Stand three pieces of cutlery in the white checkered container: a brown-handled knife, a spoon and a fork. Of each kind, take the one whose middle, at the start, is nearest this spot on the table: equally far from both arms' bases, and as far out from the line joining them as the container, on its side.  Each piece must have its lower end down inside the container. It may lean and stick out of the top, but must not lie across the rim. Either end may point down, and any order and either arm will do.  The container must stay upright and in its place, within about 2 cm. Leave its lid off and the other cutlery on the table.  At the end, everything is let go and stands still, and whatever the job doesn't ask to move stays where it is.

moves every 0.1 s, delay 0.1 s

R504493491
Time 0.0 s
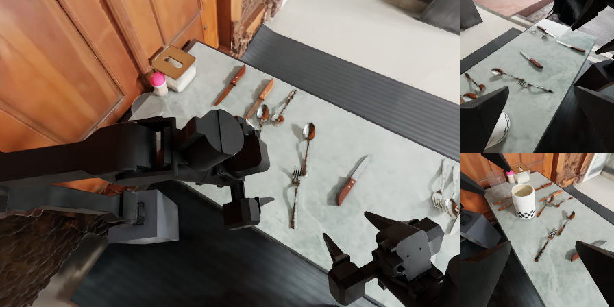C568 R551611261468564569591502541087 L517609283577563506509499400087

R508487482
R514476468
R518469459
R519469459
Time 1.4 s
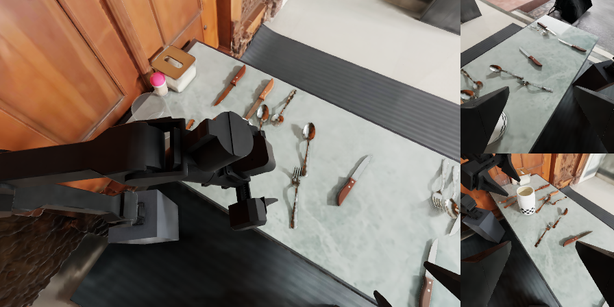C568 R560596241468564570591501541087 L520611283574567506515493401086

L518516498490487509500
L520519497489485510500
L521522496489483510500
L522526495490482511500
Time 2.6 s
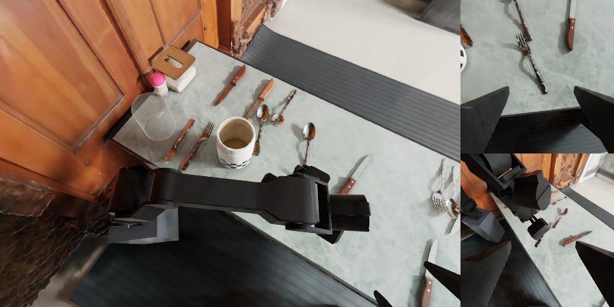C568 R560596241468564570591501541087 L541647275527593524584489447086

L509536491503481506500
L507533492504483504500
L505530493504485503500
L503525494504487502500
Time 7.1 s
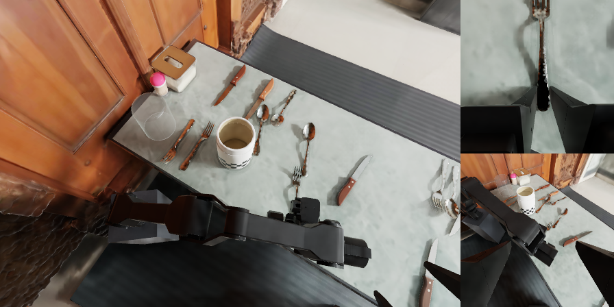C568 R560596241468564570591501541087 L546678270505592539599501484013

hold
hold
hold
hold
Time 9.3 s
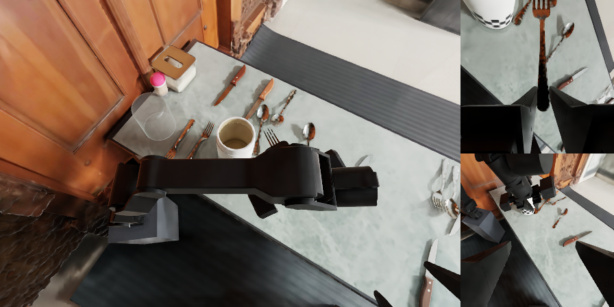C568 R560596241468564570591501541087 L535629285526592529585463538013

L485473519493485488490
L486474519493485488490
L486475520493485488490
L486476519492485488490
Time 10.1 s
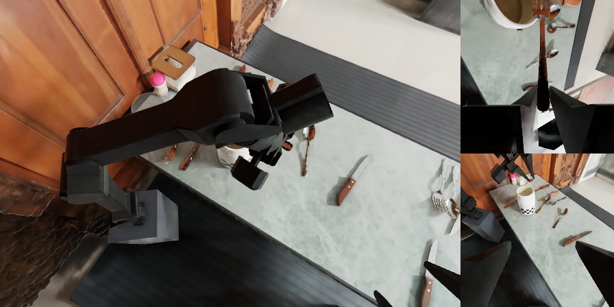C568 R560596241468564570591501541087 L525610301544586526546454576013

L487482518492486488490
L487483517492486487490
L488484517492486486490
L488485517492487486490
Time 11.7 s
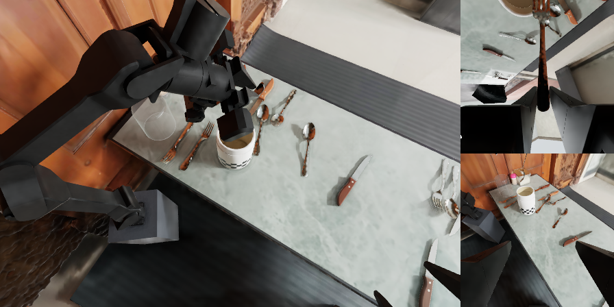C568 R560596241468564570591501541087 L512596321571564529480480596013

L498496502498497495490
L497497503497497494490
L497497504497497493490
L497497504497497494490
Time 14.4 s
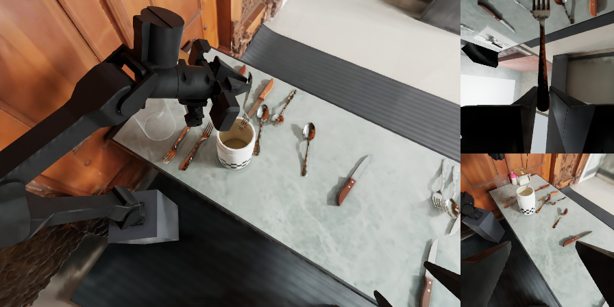C568 R560596241468564570591501541087 L509598327587542527466509594013

L499514498
L499515498
L500516499
L500516499
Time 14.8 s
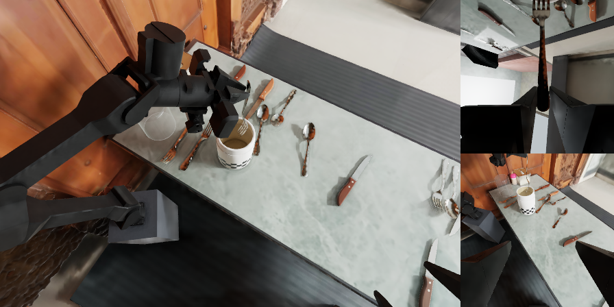C568 R560596241468564570591501541087 L509603326587541527466509594013

L500516498
L499510499
L499511499
L499513498
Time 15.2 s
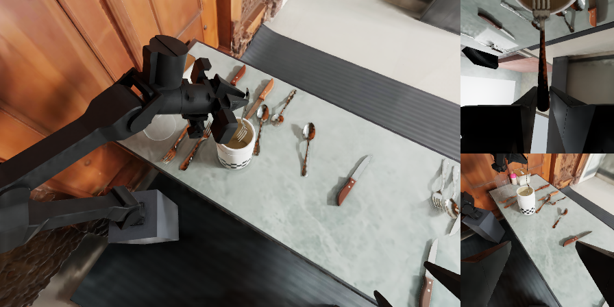C568 R560596241468564570591501541087 L509608325587541527466509594013

L500516498
L500516498
L499515498
L499515498
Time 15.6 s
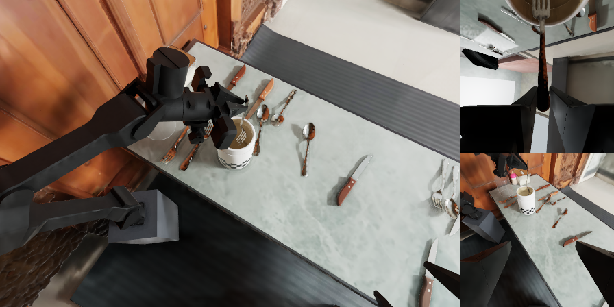C568 R560596241468564570591501541087 L508614325587541527466509594013

L500510499
L500511499
L499513499
L499516498
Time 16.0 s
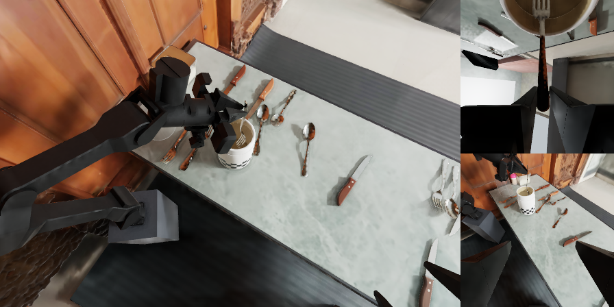C568 R560596241468564570591501541087 L508618324587541527466509594013

L500515498
L500514498
L499513498
L499511499
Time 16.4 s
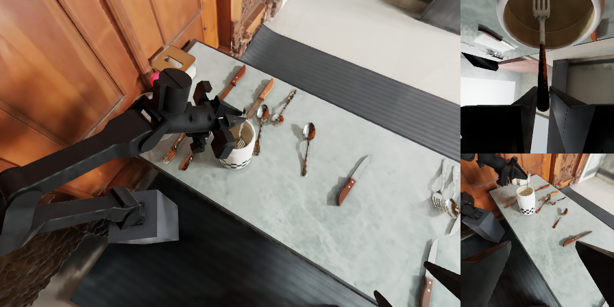C568 R560596241468564570591501541087 L508624323587541527466509594013

L500510499
L500509499
L500510499
L499509499
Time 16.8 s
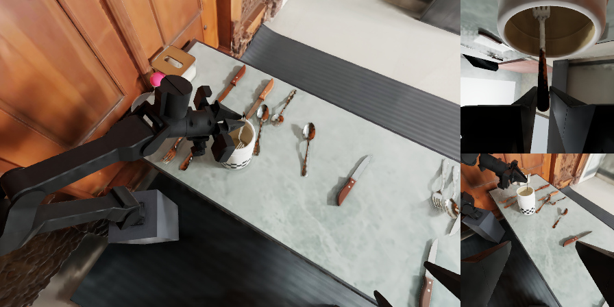C568 R560596241468564570591501541087 L508628323587541527466509594013

L500507499
L500507499
L500507499
L500506500
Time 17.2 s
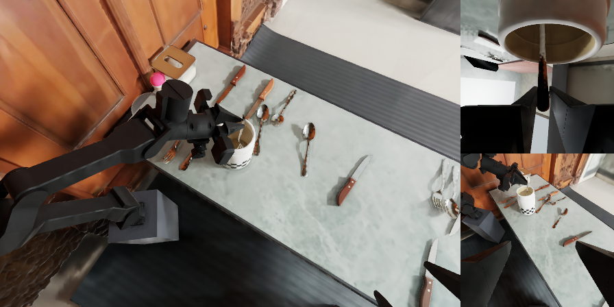C568 R560596241468564570591501541087 L508629323587541527466509594013

L500506499
L500505499
L499506499
L499506500
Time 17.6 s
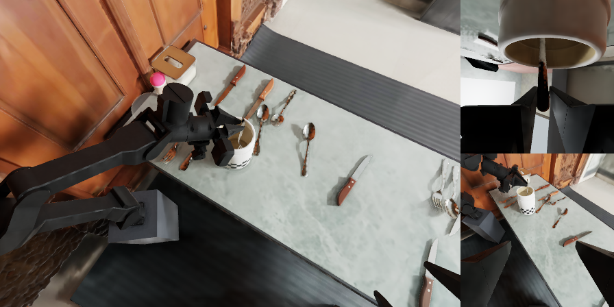C568 R560596241468564570591501541087 L507631322587541527466509594013

L500506499
L500505500
L500505499
L500506499
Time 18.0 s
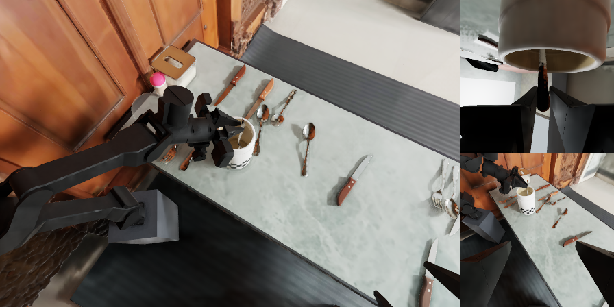C568 R560596241468564570591501541087 L507633322587541527466509594013

L500506499
L500503500
hold
hold
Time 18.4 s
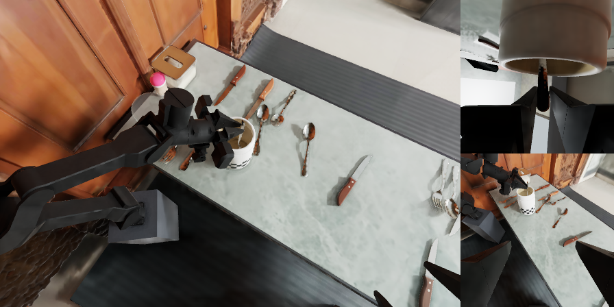C568 R560596241468564570591501541087 L507635322587541527466509594013

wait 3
L500501500500501500522
L500500500500501500522
L500500500500500500520
hold
hold
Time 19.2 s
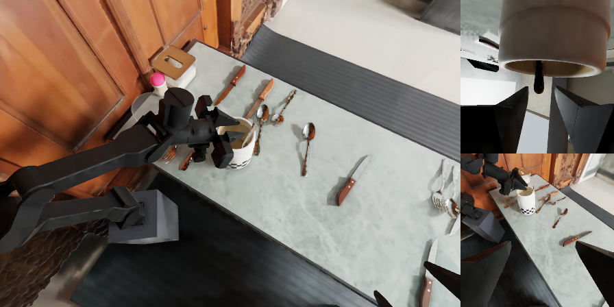C568 R560596241468564570591501541087 L507635322587541527467509594035

hold
L493491497
L487481495500499500500
L493474493504501504500
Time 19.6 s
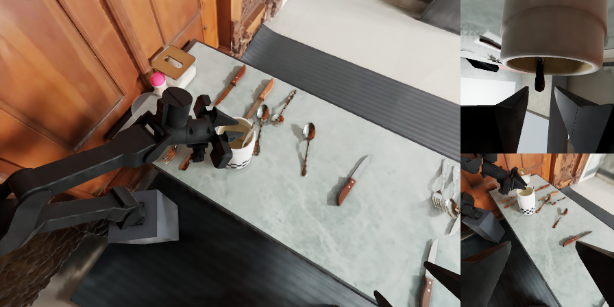C568 R560596241468564570591501541087 L506633321587541527466509594034

L501473492508504508500
L507476493511507511510
L510482494512509512510
L514483494512510512511
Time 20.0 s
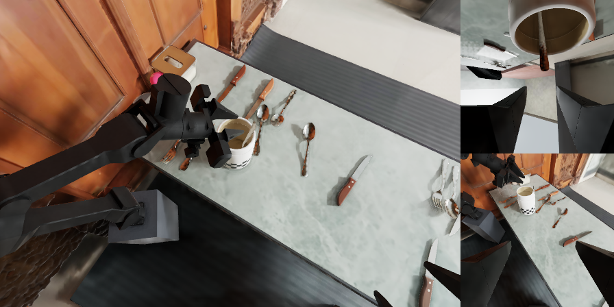C568 R560596241468564570591501541087 L506623318584548526472495596043

L516483492512510512500
L519482492512511512500
L520481492512512512500
L521482492511511510500
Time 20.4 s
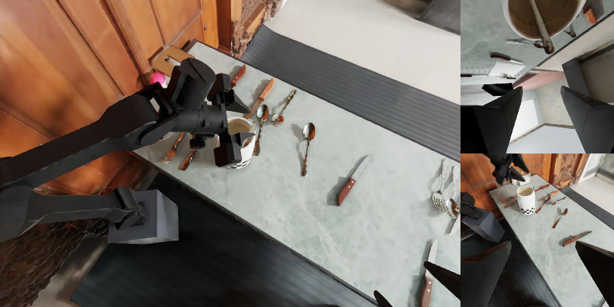C568 R560596241468564570591501541087 L513616315579558522490476597051

L520484492509510509500
L512491496505506505500
L503496499
L500501500
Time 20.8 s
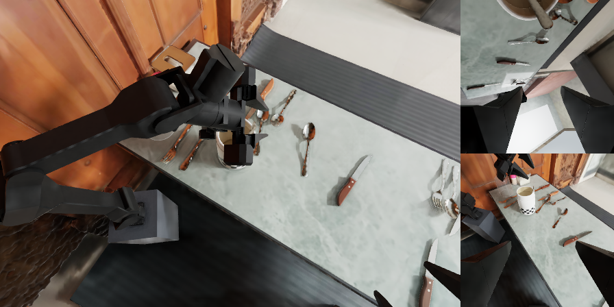C568 R560596241468564570591501541087 L520612313575563520504466594051

L500501500
hold
L501501501501500501500
L505504502503502503500
L511506504507504506500
L516510505510507510500
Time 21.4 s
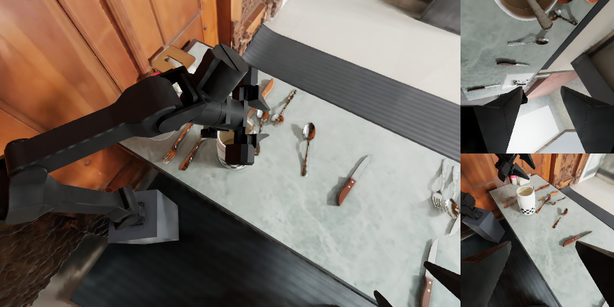C568 R560596241468564570591501541087 L521613313574565520507464593051

L521514506513510513500
L525518507515513515500
L529522506517515517500
L531527505519517519500
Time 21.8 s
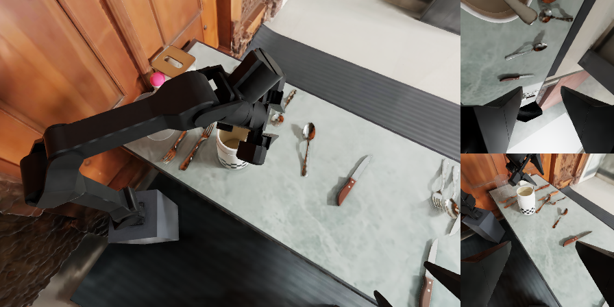C568 R560596241468564570591501541087 L530620316564573522528451583051

L532532504519519520500
L533535502519521522500
L532539500520523523500
L531540497520525523500
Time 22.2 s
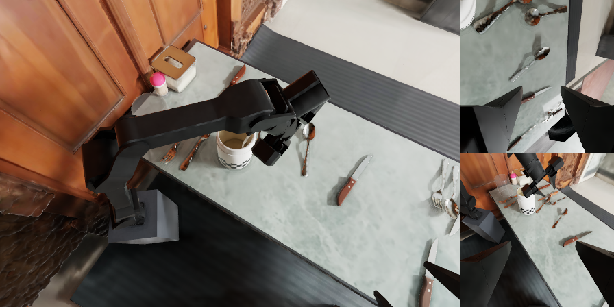C568 R560596241468564570591501541087 L542634317548584526563446556051

L528543496518525523500
L525543494517525523500
L522541492516524522500
L519539492515523521500
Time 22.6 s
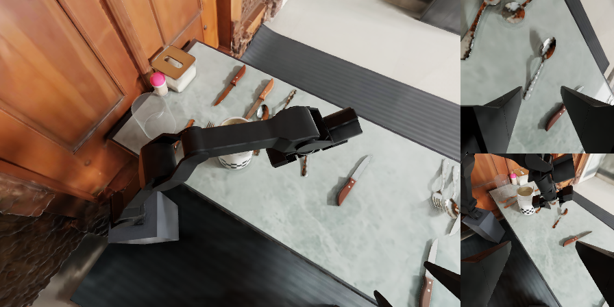C568 R560596241468564570591501541087 L552652315531589533591462516051

L515536492513521519500
L512532492510518517500
L508526494508515514500
L505519495506511510500
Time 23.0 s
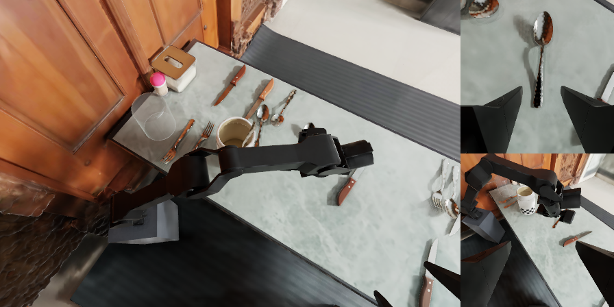C568 R560596241468564570591501541087 L557666311519590540598486484051

L503512497504506505500
L502504499502503502500
hold
hold
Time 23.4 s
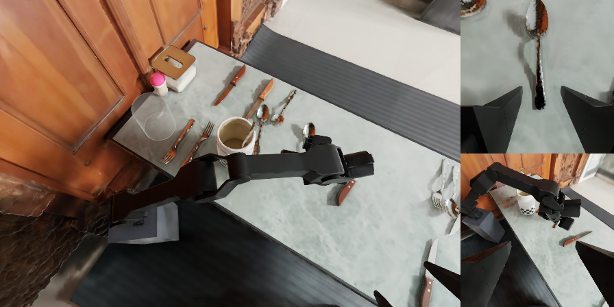C568 R560596241468564570591501541087 L558670310516589543597494476051

hold
hold
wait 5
L500505499499498499478
L500510498498495498478
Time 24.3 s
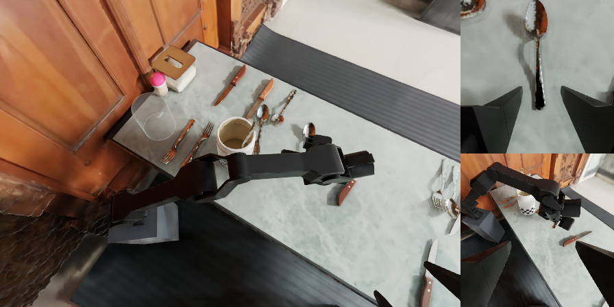C568 R560596241468564570591501541087 L559670310516589543597494476044

L500513497498495499491
L500509498499497499509
L500508499
L500508500
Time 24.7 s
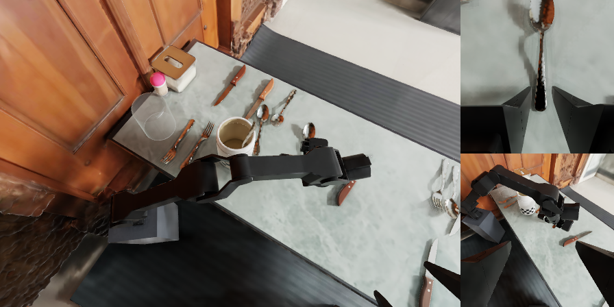C568 R560596241468564570591501541087 L558675310516589542598492481027

L500508500
L500507500
L500507500
L500506500
